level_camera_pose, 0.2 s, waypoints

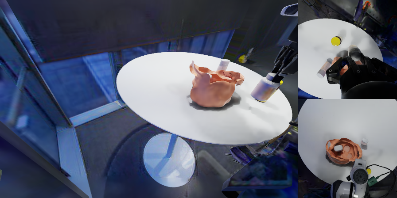R 454 191 374, -1 100 -1, -49 -1 -87, 41. Camera 342, 2 63 77, 100 -3 0
R614548344499600499451499413041

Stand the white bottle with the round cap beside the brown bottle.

R614558345500600500447500415001
